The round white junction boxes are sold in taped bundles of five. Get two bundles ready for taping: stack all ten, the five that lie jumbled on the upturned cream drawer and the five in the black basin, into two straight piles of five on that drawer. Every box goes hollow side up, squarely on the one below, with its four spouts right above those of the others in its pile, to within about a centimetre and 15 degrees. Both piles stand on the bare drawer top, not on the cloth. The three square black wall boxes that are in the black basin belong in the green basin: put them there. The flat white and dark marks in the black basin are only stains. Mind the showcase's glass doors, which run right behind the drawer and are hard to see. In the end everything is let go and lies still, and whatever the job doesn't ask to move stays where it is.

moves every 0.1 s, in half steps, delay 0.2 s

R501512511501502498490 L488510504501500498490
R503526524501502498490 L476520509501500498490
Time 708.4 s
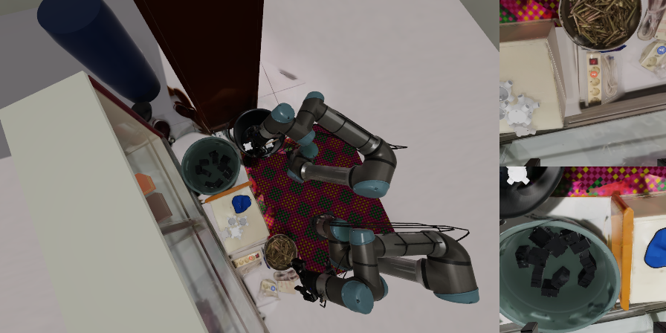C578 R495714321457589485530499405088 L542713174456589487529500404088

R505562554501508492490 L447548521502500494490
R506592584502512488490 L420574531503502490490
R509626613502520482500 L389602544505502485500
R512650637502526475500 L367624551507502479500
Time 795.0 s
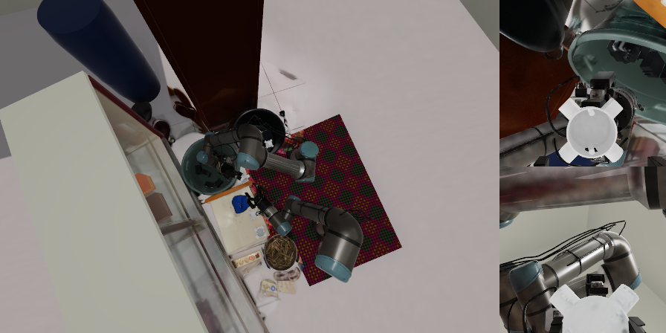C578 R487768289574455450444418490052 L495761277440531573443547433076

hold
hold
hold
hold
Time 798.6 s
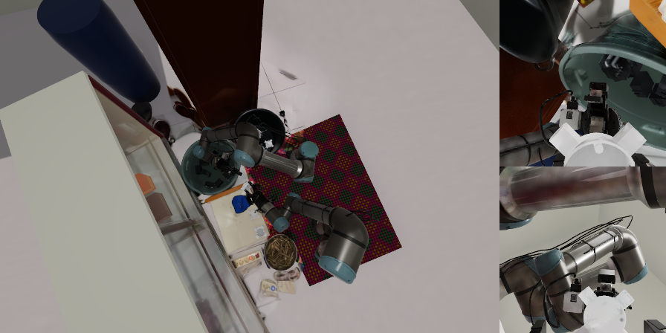C578 R478777299577465446451414486077 L492764277442544568454551427052

R536586672573528600500 L530504369458462421490
R540576669574530602500 L530518363453458417490
R540568667576530603500 L532532357449456412490
R540568662576532603500 L535556349442454407490
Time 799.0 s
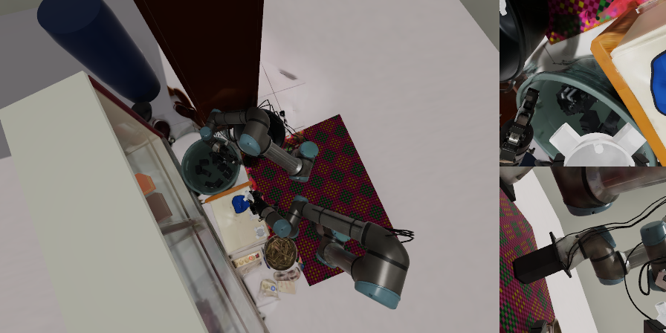C578 R481789319575509435482407466077 L496764262451571551482549415052

R538570660578532603500 L536576344439454404490
R537580651576530603500 L533598366442462414490
R533588643575530600500 L530616390447468424490
R530594632570528594500 L522608427462480448490
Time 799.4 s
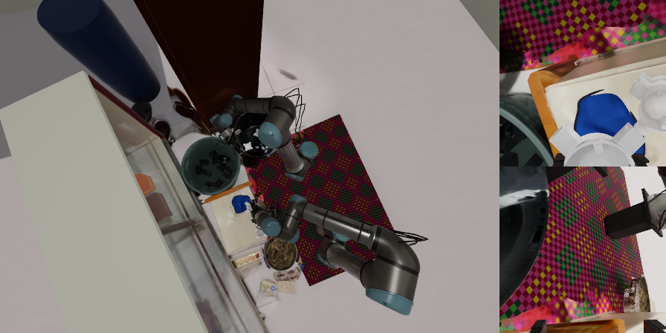C578 R486798338552558437514422439077 L499770245476594524514528405052

R527598623566526589500 L514596456475488467490
R526600614561522583500 L507566477487492481490
R525602605557520577500 L504542489494496492490
R523600596551518569500 L502524494
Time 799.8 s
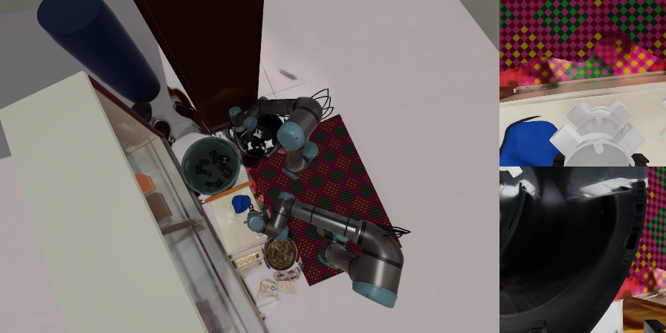C578 R489810355515588455531453417077 L502783235499600506528506404051

R523598590547518562500 L501512496
R521588578538514550500 L501508498
R520580568532512542500 L501506498
R516564554524508531500 L501504498
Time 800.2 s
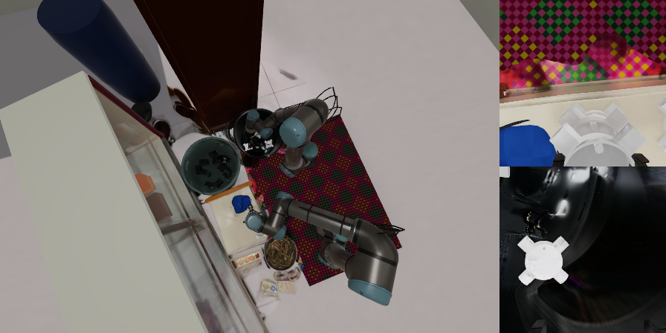C578 R492823367484596476534482408077 L502786234501600504529504404051

R514550542518506523500
R510532527512504514500
R506520515506502508500
R504510508503502505500
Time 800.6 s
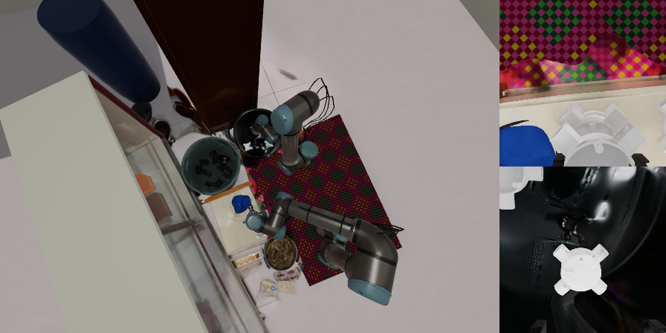C578 R494831374469594488531498405077 L502787234501600504530504405051

R501506503
hold
hold
hold
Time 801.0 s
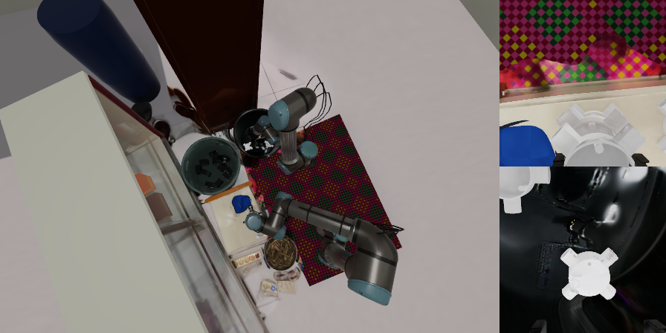C578 R494833376466593490530500405077 L502787234501600504530503405051

hold
hold
hold
R504514501 L503506505503502499490
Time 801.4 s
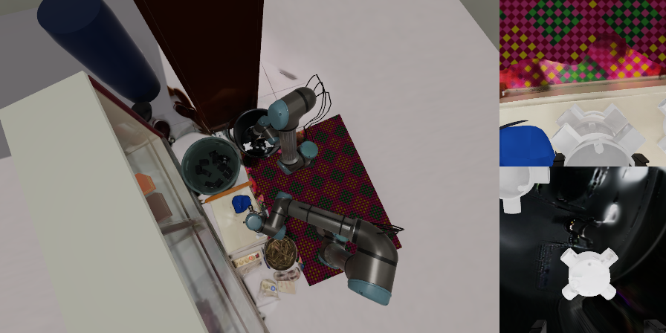C578 R494833376466593490530500405077 L502787234501600504530503405051

R506528502 L506514508503504497490
R513558504 L505522510504504495490
R518586508 L506530508503502497490
R511602506 L504530506
R502612501 L503526503
R490602497 L504520501503500499525
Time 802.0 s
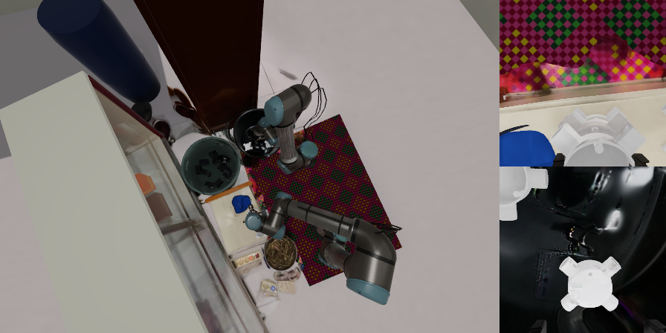C578 R495839376466593490530500405077 L503789235503600505528504404051

R484588497 L502514501501500498525
R483568494 L502510501501500498525
R485552495 L502506501500500500525
R486540498 L500488500500500500524
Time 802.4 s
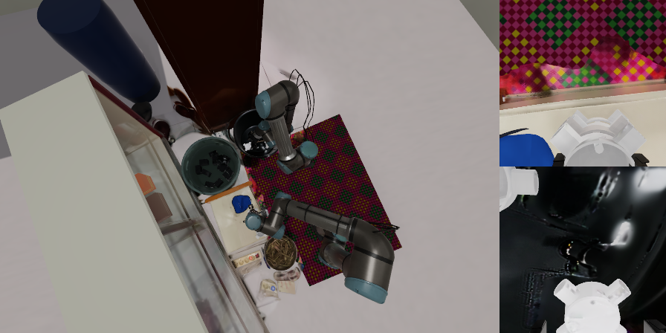C578 R495851376466593489530500405077 L503791235503600506529505404052

R488534498 L499468497500500500509
R490528499 L499426491
R490524499 L499384485
R494516500 L506372456
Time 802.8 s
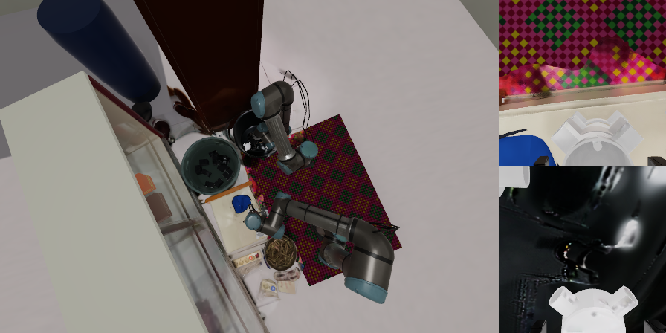C578 R493857376466593489530500405077 L503790235503600506528505404076

R496510501 L515370427
R496506501500500500460 L526406389
R497504501500500500460 L536444358
R497504501500500500460 L539486349
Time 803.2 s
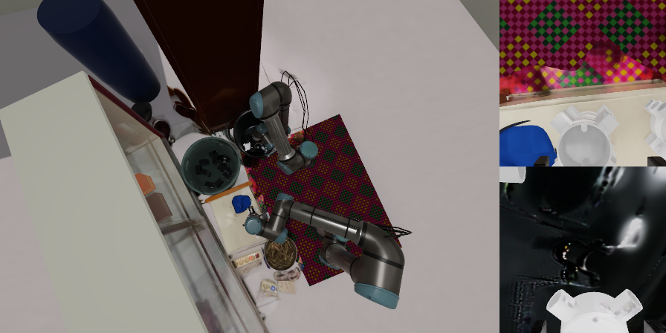C578 R493859375466593489530500405077 L503777231503600506528505404076

L539516349
R498502499500500500460 L535530375
R500500500501500498460 L527530399
R500500500500500500460 L517522434
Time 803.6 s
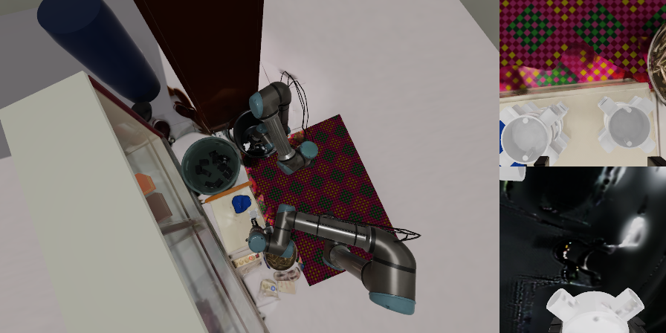C578 R492860375466593489530500405052 L508773213503600506528505404076

R500498500500500500460 L511514459
L505508478
L504504489
L502502494
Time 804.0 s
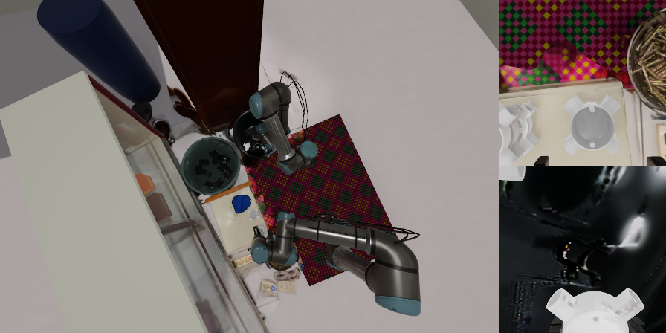C578 R492860375466593489530500405052 L510776204503600506528505404076

hold
hold
hold
hold
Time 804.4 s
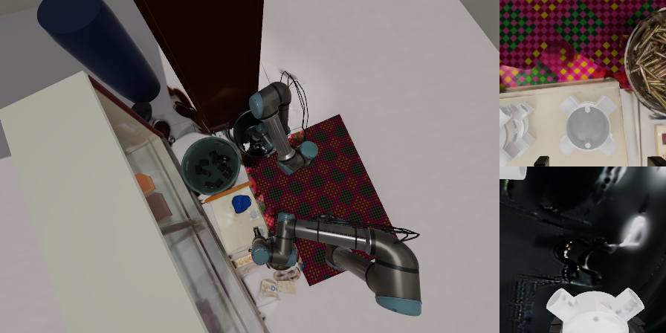C578 R492860376466593489530500405051 L510776203503600506528505404076

hold
R506486502
R511472504
R523434506495502496490
R535402507489506494490
R540374500477510493490
R540356492468514489490
R533350477458516486490
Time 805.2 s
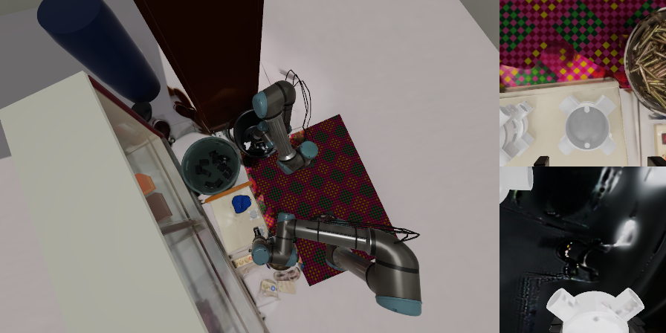C578 R495853376467594488529498404051 L510776203503600506528505404076

R527350463451516484490
R517350447443514481490 L497496516503504505500
R509350434437512479490 L496492532505506510500
R499348413430508475490 L488482576513516525500
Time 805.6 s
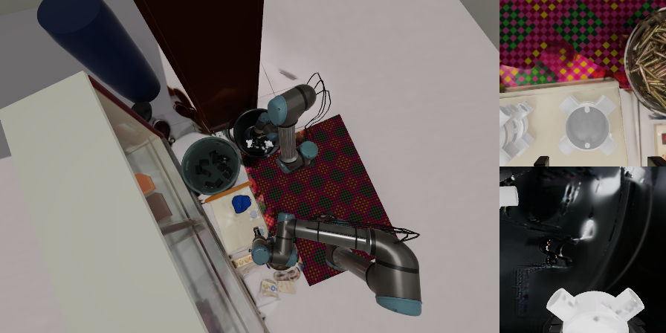C578 R499836374471592475523481405051 L510776203503600506528505404076

R491346398423506473490 L482472614520522542500
R484344375413504465490 L476462650532530563500
R478342356404500458490 L474454677542534579500
R470350334399496448490 L475450679547536587500
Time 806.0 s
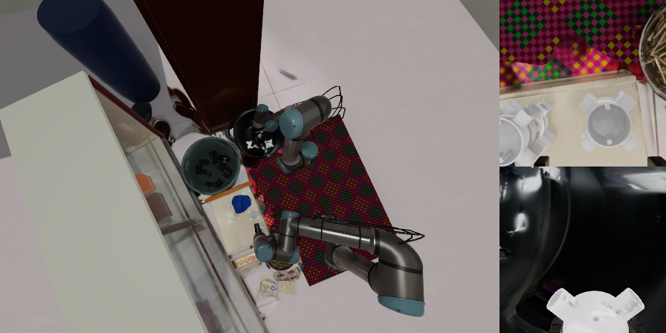C578 R499818364478584450516453413051 L509774211494599510523511403076

R467356319395492441490 L478448676551538588500
R465370305398486431490 L482450665550538586500
R463380298403482424490 L485450655549536583500
R462386296411476418490 L487452649546536578500
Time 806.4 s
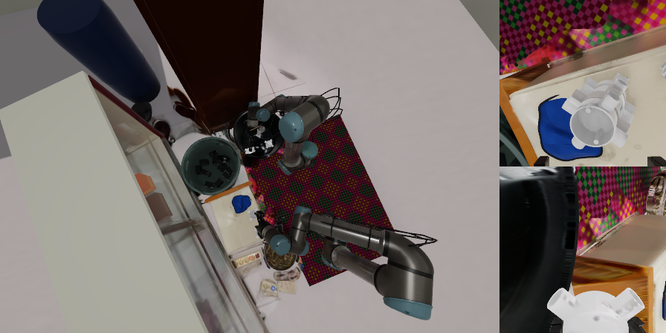C578 R496801345493559420505420441051 L505769232464588531501533406076

R462388296420472415490 L491454644543536575500
R463390298433468415490 L488458647542536572500
R465390304445464417490 L482460652540536570500
R469400324458464428490 L471476646536534562500
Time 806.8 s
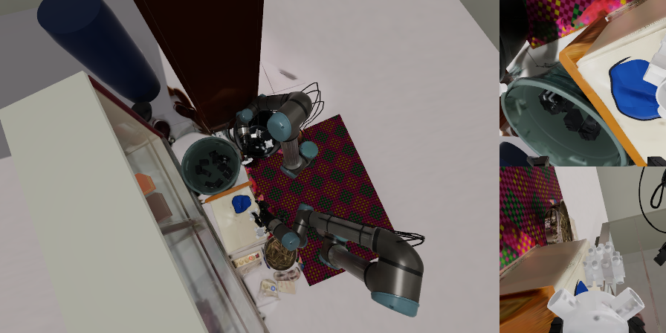C578 R492786320515523404480405475051 L502763250445564553474547416076

R472410341470466438490 L461490639531530552500
R479430377481472454490 L461502612522522537500
R483448404488476467490 L461510586513514523500
R489466437492484479490 L473512556506508513500
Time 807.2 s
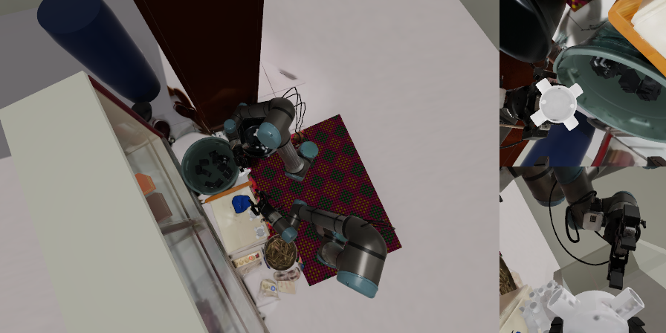C578 R488774299531496405454412488051 L498760268439539569450549429076

R493480462496490488490 L482510534504504508500
R496490480498494493490 L490506518
R499496491 L495504509
R499500496 L497502503
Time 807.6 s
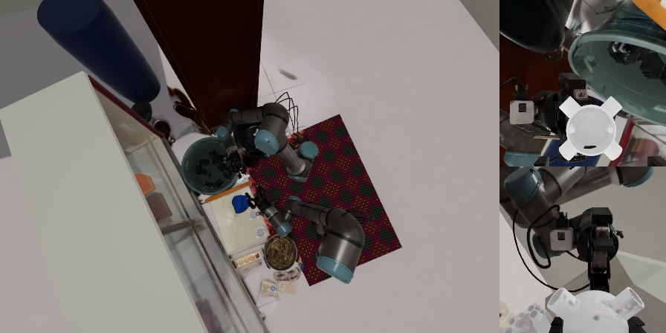C578 R486769290538489408445417488051 L495761276440531574443548433076

hold
hold
hold
hold
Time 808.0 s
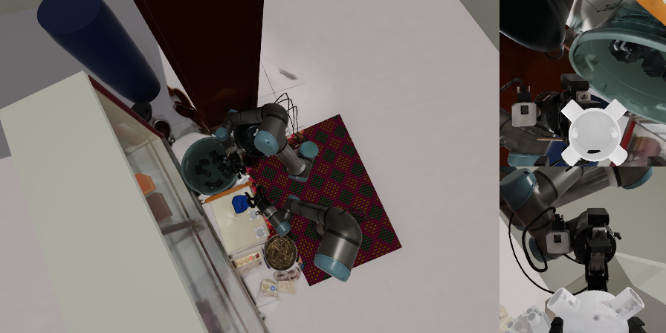C578 R486768289539488409445418488051 L494761277440531574442547433076

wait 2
L494510513
L486522525
L471534549503498499500
L459544567
L454542569
L453536567
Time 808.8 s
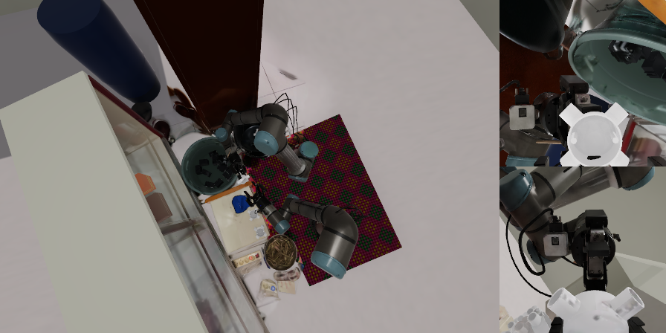C578 R486769289539488409444418487051 L493763280440531574443548433076

L462526551
L472518539
L482512524
L491506516
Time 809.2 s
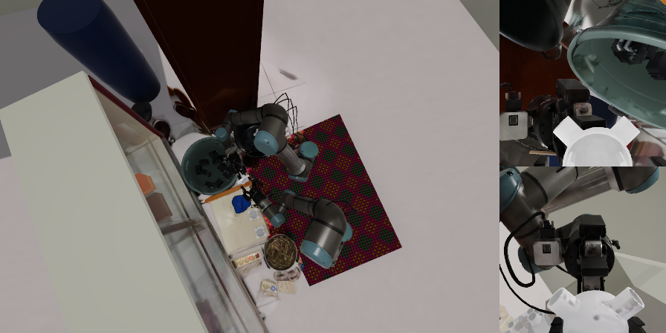C578 R486769289539488409445418487051 L487768287439530574443548433076

L495504509500500500460
L496504507500500500460
L499502504500500500460
hold
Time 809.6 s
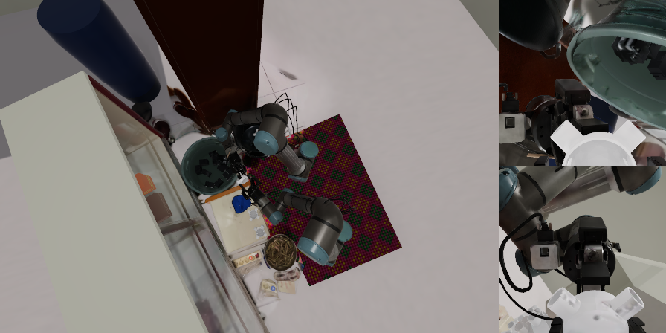C578 R486769289539488409445418487051 L486769290439530574443548433076

L499502502500500500460
L499500502500500500460
L499500502500500500460
R499500502500500500525 L499500502500500500460
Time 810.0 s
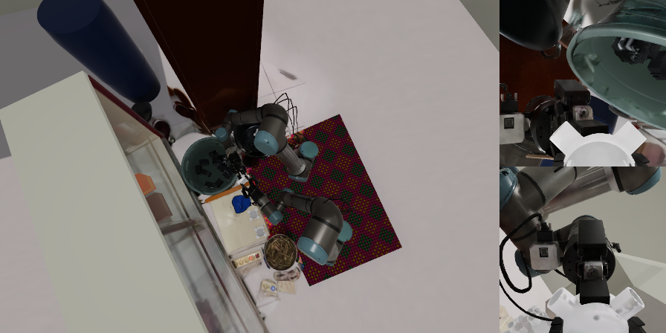C578 R486769289539488409445418487051 L485769290439530574443548433052

R499500502500500500525
R499500502500500500525
R499500502500500500525
R493502516500500500524 L511496487
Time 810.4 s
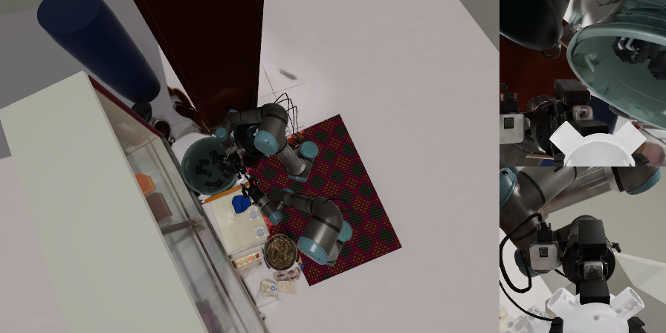C578 R486769289539488409445418487052 L485769290439530574443548433052

R486504531500500500507 L521490473
R473510569504500501500 L545480435495494490490
R464518604508502502500 L563468398489490482490
R476536644522504505500 L568466362479480468490
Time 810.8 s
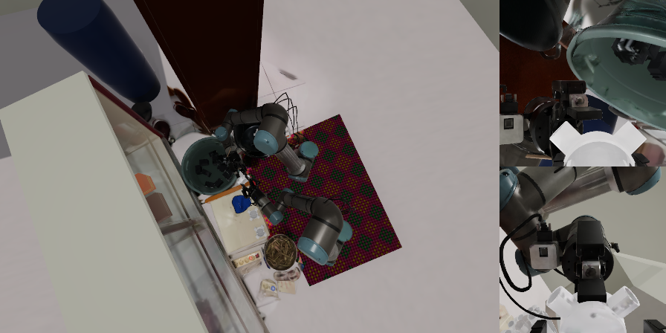C578 R486769291539488408445418487076 L486769289439530573443548433052

R490552673535506507500 L571468336471474455490
R512572693553508511500 L563476327465470446490
R530584703566510515500 L557484325463468439490
R544600706579512517500 L555496326460466436490
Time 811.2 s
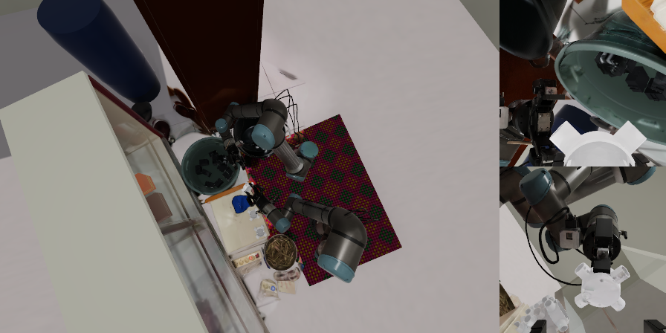C578 R483772306538496407446418482076 L493765275439543567454549426052

R551610706588514520500 L552502328459466432490
R553620705596516523500 L553512324456464429490
R554628703600516522500 L555520320455462424490
R554634701604518523500 L557534306451460417490
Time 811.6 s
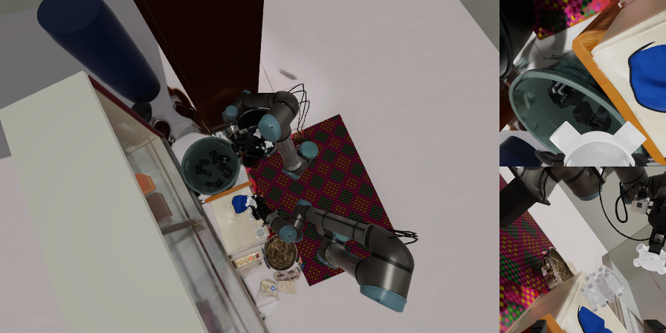C578 R487784330533527409451423460076 L499764254445568549478545414052

R553638698606518524500 L561548293450458410490
R553638698606518524500 L564566292453458411490
R554638696606518524500 L563582293457458414490
R553634698601518525500 L555598333464466429490
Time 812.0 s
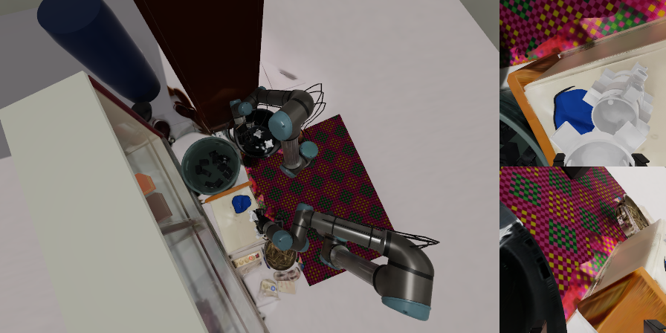C578 R494800354523565427455441433076 L505768232466591526506529405052

R555630699599518524500 L545608369472474443490
R556624697592516522500 L529598417483484463490
R556618695584514519500 L520586452489490475490
R552604677568512516500 L511560474494496487490
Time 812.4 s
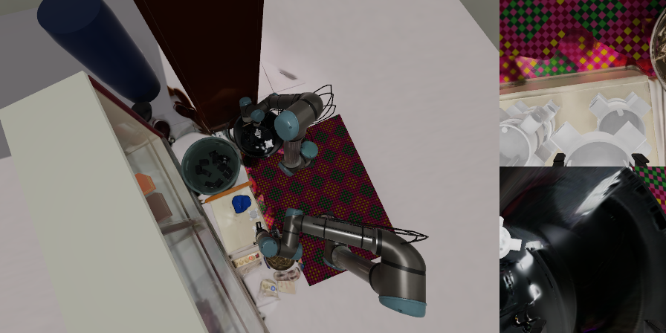C578 R500817378510591460455469417076 L511780211494600507526509404052

R548594657557510512500 L506538487498498493490
R538572622541506509500 L504522493
R530556594530504506500 L503510497
R521536559518504504500 L503506499
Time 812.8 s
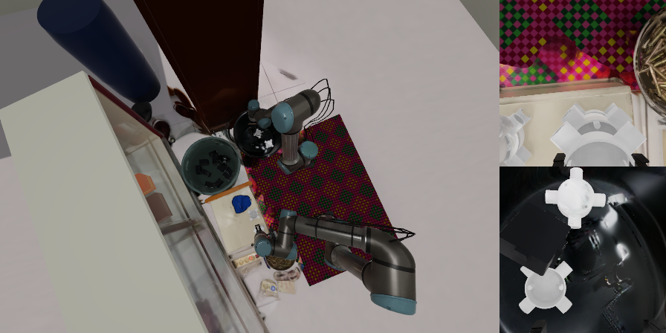C578 R506830400502599490452492413076 L512788206501600504529503404052

R513524536510502501500
R507514517
R504508508
R503504503
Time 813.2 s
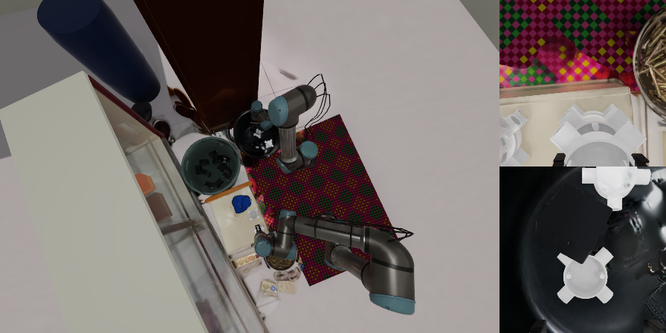C578 R508835409500600500450500413076 L513789206502600504530503405052

hold
hold
hold
hold
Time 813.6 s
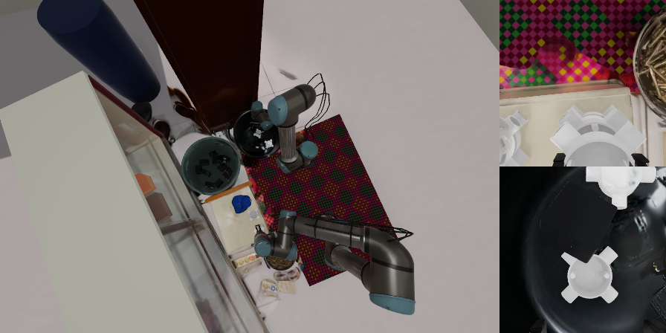C578 R509836410500600500450500413076 L513789206502600504530504405052

hold
R512492496501506503512 L502504501502502501490
R526484492503510505512 L505510504506504502490
R563482481511532512512 L505516504506504502490
R596482470517552520512 L505522504506502502490
R613504463521566526500 L503522503
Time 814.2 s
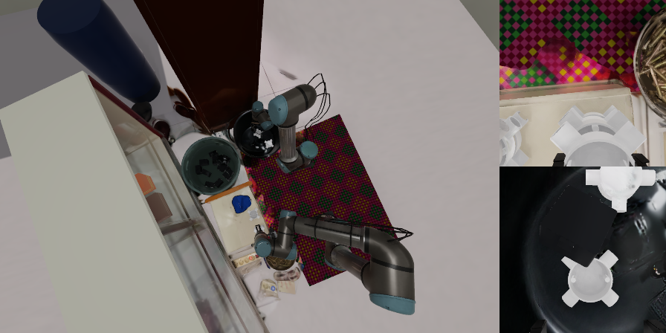C578 R511836409499600501448500414080 L513789206502600505529504404052

R618526461524576529500 L501520503
R594550470521570526500 L502516501500500500525
R571568477518560523500 L502512501500500500525
R542574488514544515500 L500508500500500500525
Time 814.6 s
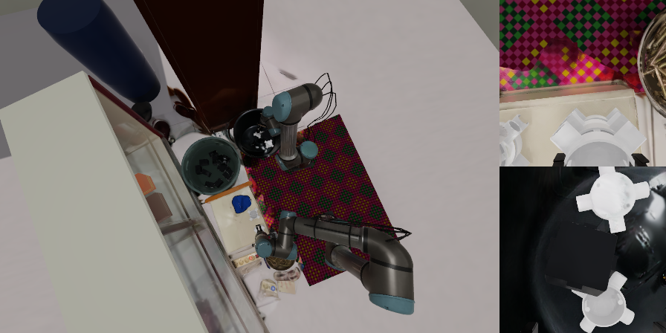C578 R523836406491599510429501429088 L513791207501600507528506404052

R520576498509528511500 L500504500500500500525
R508564502506516506500 L500490500501500498524
R501554504503508503500 L501476498501500498509
R498544506 L499448496
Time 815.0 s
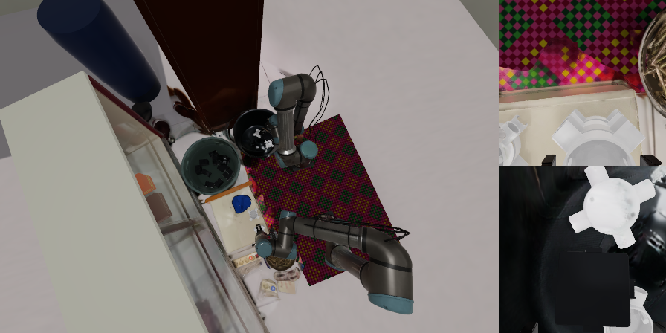C578 R529845404487597518416499445088 L513792207501600507528506404072

R495536509 L497422495
R496530507 L489414488
R496524507 L483414482
R496516505 L479426481
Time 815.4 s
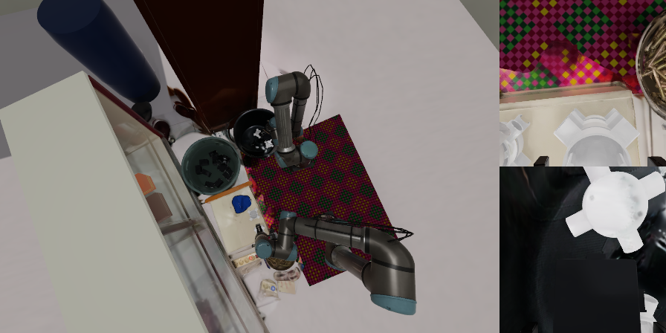C578 R530851404486597520415499447088 L514788206502600507528506404076

R496510505 L479438481
R497506503500500500460 L484456484
R497506503500500500460 L489472490
R497504503500500500460 L494484494
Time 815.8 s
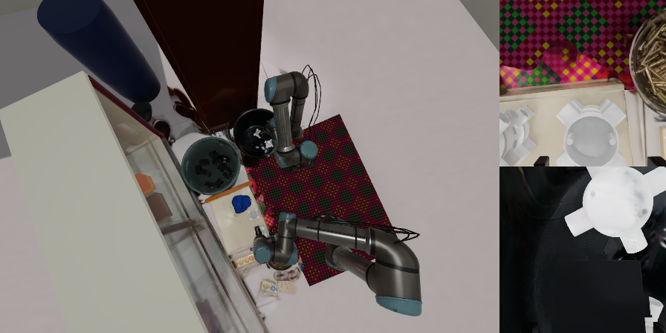C578 R529853405486597520415499447088 L511779204502600507528506404076

L497490497
R497502501500500500460 L498494499
R497500501500500500460 L498496499
R497500501500500500460
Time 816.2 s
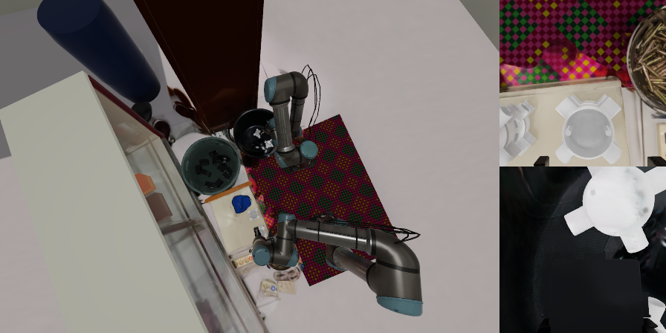C578 R529854405486597520415499447067 L510776203502600507528506404076

R499500502500500500460
R500500500
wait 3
R501484498
R504468495
R501432485
R499400479
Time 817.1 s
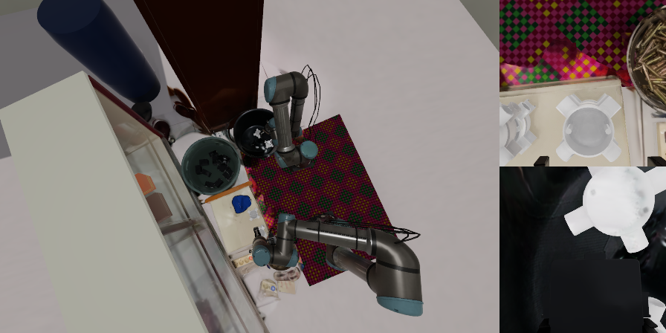C578 R529853405487597520415499447067 L510776203502600507528506404076

R472368463498500499490
R445346448496498499490
R412336435495498496490
R388330425495496496490
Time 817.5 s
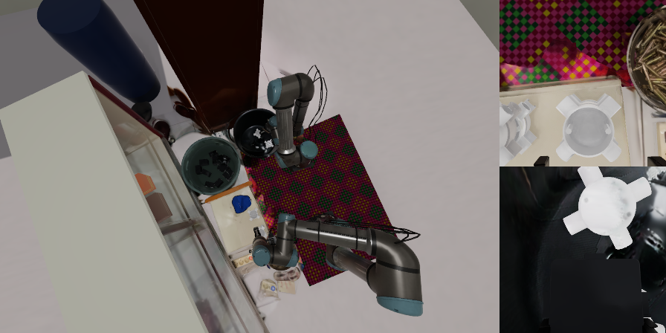C578 R528843403487597519415499447067 L510776203502600507528506404076

R366334420493496496490
R353338414494496494490
R340350410494494494490
R331360405492494493490
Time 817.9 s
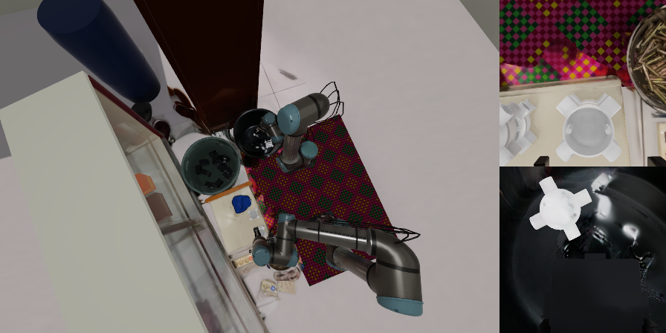C578 R516824395488598516416499446067 L510776203502600507528506404076

R320380399492494493490
R313398397492494493490
R304424392492494493490
R298448390490494492490
